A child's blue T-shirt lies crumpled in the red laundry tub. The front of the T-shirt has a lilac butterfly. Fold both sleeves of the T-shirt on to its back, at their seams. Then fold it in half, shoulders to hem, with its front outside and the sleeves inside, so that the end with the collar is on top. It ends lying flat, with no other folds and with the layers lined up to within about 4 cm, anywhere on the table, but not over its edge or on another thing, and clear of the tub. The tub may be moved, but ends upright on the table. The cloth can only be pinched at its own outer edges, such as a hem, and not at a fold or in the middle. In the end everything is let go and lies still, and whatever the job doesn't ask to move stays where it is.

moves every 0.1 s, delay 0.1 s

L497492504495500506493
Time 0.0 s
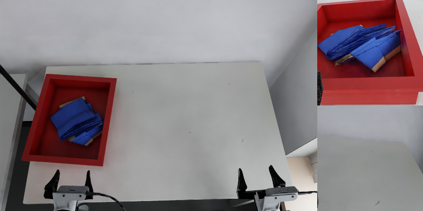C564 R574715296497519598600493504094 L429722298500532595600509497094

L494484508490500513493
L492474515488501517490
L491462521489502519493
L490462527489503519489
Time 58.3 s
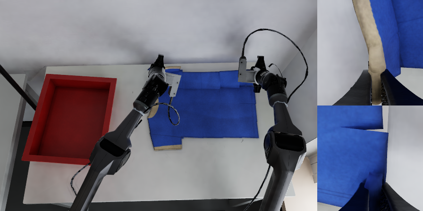C564 R600742404503574567501433574013 L497731403501567574475572435012

R490477488498498501490 L502468500505500494490
R490478488498498502490 L502479501504500496490
R491477488498498502490 L502493501
R490477488498498501490 L501503500
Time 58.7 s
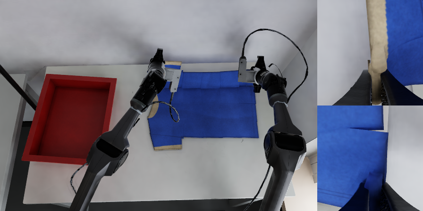C564 R600742404503574567501433574013 L498722403505563577479576439012

R490477488498498501490 L501504500
R490477488498498501490 L501504500
R491477488498498502490
R491477488498498502490
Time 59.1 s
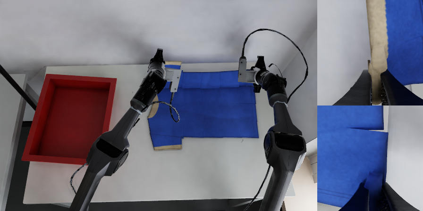C564 R600742404503574567501433574013 L498722403505563577480576439012

R492478489
R492478490
R492477491
R492477491
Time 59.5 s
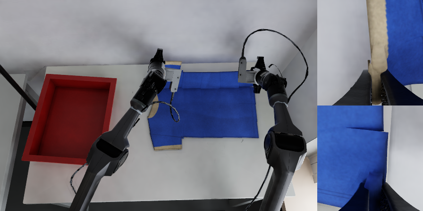C564 R599742403503575566501434575013 L498722403505563577480576439012

R492477492
R493480493499498500490 L501514508501502499490
R493483494 L501526515502503498490
R493485495499499499490 L499530518502503498490
R493484495 L498536509497501499490
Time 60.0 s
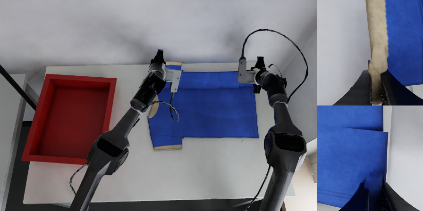C564 R599742403503575566501434575013 L498727406507562578480578440012

R494483494 L498533500494500500490
R495484494 L500527495493499500490
R495484494 L501518495495499499490
R495483494 L501514491494499500490
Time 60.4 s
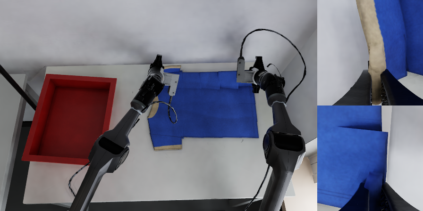C564 R598743404503575566500434575013 L497738407507566575479575437012

R495484493 L501511488493498500490
R495484493 L500509486492498501490
R495484493 L500507486493498501490
R495484493 L501505487493499501490
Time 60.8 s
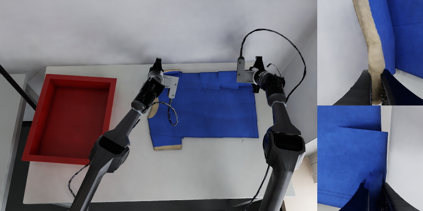C564 R598743404504575566500434575013 L497742404505570571479571432012

R495483493 L501504488494499500490
R495484493 L500502488494499500490
R495483493 L500502488494499501490
R495483493 L500501489495499501490
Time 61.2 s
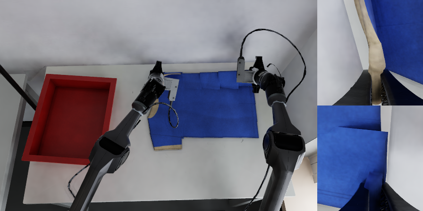C564 R598743404504575566500434575013 L497744402504573568479567429012

R495484493499499501516 L501500491496499500517
R495483493499499501516 L501498493497499500517
R495482493499499501512 L500497495498499500513
R497468500504500500500 L500497495
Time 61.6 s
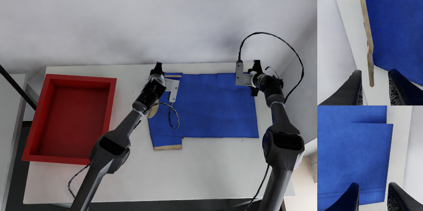C564 R597748401502579561501439579027 L496745400503575566479565427026

R499462505507500499500 L501497495
R501468505506500499500 L501497496
R501480504504500499500 L501499497
R500492502
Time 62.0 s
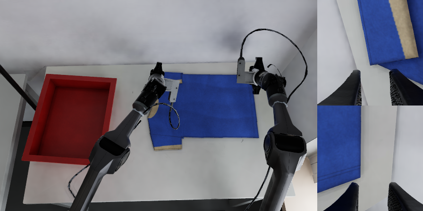C564 R597741401502577564501436577028 L497744399502575566480565426028

R500498501
hold
hold
hold
hold
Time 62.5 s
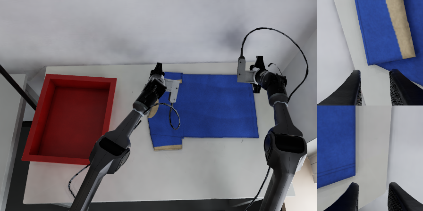C564 R598740401503577564500436577028 L497745399502576565480564426028

hold
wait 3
R500480496 L500481490499501499500
R500460490500501498500 L499461480498501499500
R491460485497501500500 L491457474495499497500
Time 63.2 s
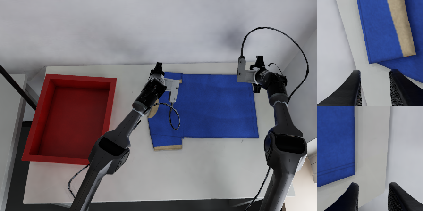C564 R597738401503577564500436577028 L497742397503576565480564426028

R481469483496502502500 L483463473493496495500
R476484483494501504500 L478476475491495494500
R468497483492500505500 L472490477488493492500
R463505481490499505500 L466498478487491491500
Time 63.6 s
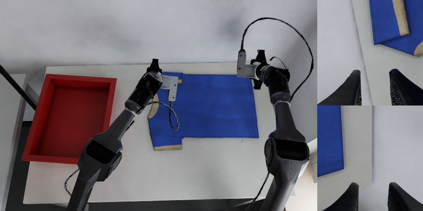C564 R592725397503578563503437578028 L494726389506579561487561422028

R469509483491499504500 L470503483488492492500
R467511483491499503500 L472505482488491491500
R465512482491499503500 L473506480487490490500
R471512483492499503500 L478508482488492491500
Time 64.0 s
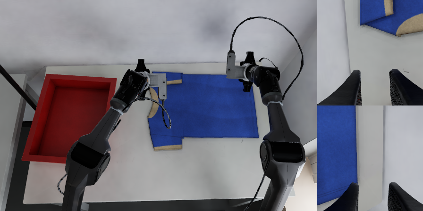C564 R580725393498582557504443582028 L484722383508585552501552415028

R470513481491499503500 L478509481488491490500
R467514479490498502500 L477510478487490488500
R473514482491499502500 L481511481488491490500
R471515480490498502500 L481510480488490489500
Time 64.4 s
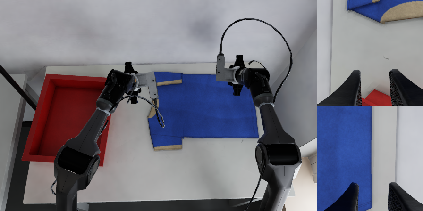C564 R569725388495585552505448585028 L477720377513588545514543411028

R468517477490498502500 L482511477487489487500
R475516479491498501500 L485512480488491489500
R474517477490499501500 L486512479487490487500
R470518475489498500500 L486512477486489486500
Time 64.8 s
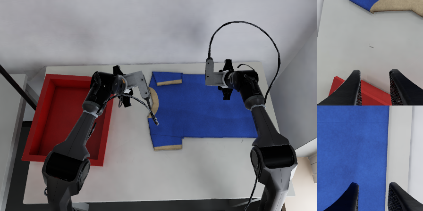C564 R559727383492588547504453588028 L471718371519590540528534410028

R477518477490499500500 L489513480488490488500
R476519475489498500500 L490512479488490486500
R473520472489498500500 L490511477487489484500
R480518476490499499500 L493512482488490486500
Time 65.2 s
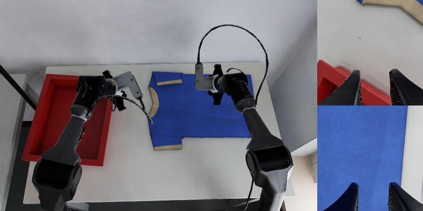C564 R550729377490590541503459591028 L466717365526590535541523412028

R479519473489499499500 L493511481488490485500
R476521469488498498500 L494511478487489484500
R483519473489499498500 L496512481488491486500
R482521471489498498500 L497510481487490484500
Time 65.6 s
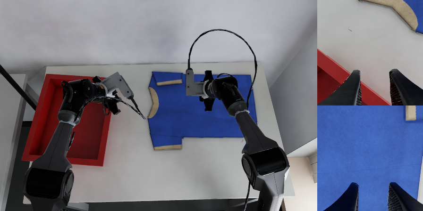C564 R541731371489593536502464593028 L462714360533588534553512416028

R478521467488498498500 L497509479487488482500
R486520472489499497500 L499512482488490484500
R484521469488499497500 L499510482488490482500
R482522465487498496500 L499508481487488480500
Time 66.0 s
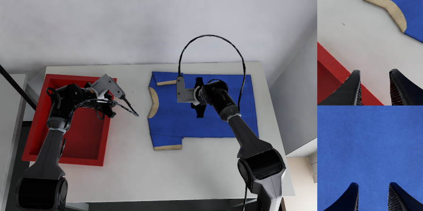C564 R533733364488595530500470595028 L459712354540585533563501422028

R489520471489499496500 L501510485488491483500
R488521467488498496500 L502508485488490482500
R486522463488498495500 L501506483488488479500
R484524457486498494500 L500504481488486476500
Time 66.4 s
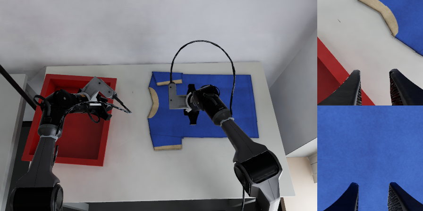C564 R526734357488596524499475597028 L456709350547581535571489430028

R483525454486498494500 L500502482488485474500
R485525453485498493500 L501500484489485473500
R488524453486498492500 L501500485489485472500
R497521465488499493500 L504503491490490478500
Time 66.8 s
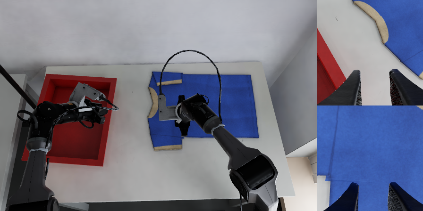C564 R517738344490598515495484599028 L453705344556571543579471446028

R500520467488499493500 L505503493491492479500
R502520468489499493500 L504503493491492479500
R501521466488499492500 L504503493491492478500
R503519472489499493500 L506505496492494481500
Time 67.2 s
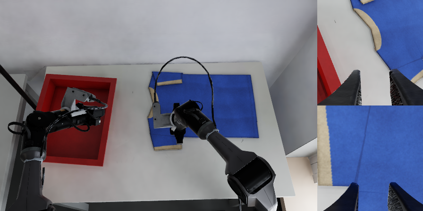C564 R514739338492599512495488599028 L452702342559566547580462454028

R505518474490499493500 L506506497493495482500
R507519475490499492500 L506506498493496483500
R508519475490499492500 L505506499493496483500
R508518476490499492500 L505506500493496484500
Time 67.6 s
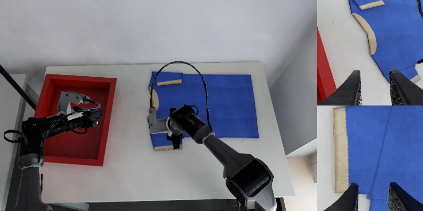C564 R512740333493599509494491599028 L451701340560561551580456459028

R509518477491499492500 L505506500493497484500
R510517478491499492500 L505506500493497483500
R510517478491499492500 L505506500493497483500
R511517480491499492500 L506507500493498484500
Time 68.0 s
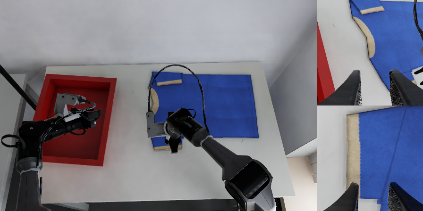C564 R510741330494600507494493600028 L450700340560558554580452463028

R512516483491499493500 L508507501493499485500
R513516485492499493500 L508508502493500486500
R513515486492499493500 L508509502493501487500
R513515486492499493500 L508509502493501487500
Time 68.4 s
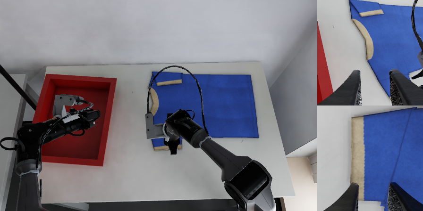C564 R510741329494600507493493600028 L450699339561557555579450464028

R513515486492499493500 L508509502493501487500
R511514489493500494500 L507508503494501489500
R508511493495500496500 L504506503496500492500
R505508496497499497500 L503502502498500495500
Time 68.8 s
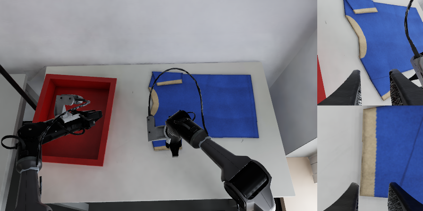C564 R512743326498600502493498600028 L451701339565555552575443467028

R503504499 L502500501
R501502500
hold
hold
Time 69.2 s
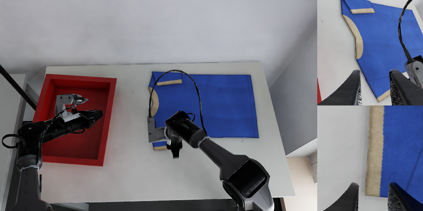C564 R513745325501600500493500600028 L451701340567553552573440468028

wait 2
R498501501
R497504501
R495506501501501500500
R494507501
R492507501
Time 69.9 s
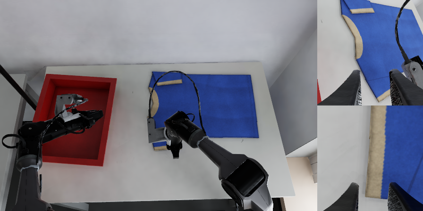C564 R513746325502600499492502600028 L452701340567553552573440468028

R492507501
R492508501501502501500
R492508501
R492507501
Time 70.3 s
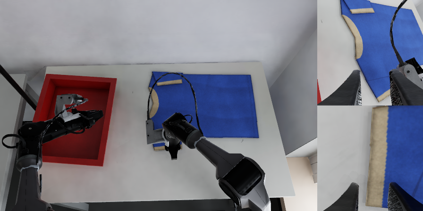C564 R512749325502600498493502600028 L452701340567553552573440468028

R492506501
R492506502502502501500
R491506502502502501500
R491507502501502501500
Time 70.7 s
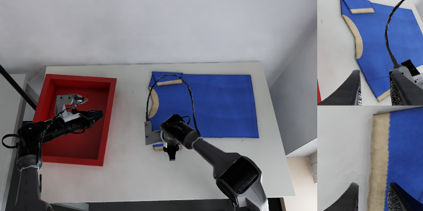C564 R511752325503600498494502600028 L452701340567553552573440468028

R493506502
R495504502
R495504502502502502500
R495504501502502502500
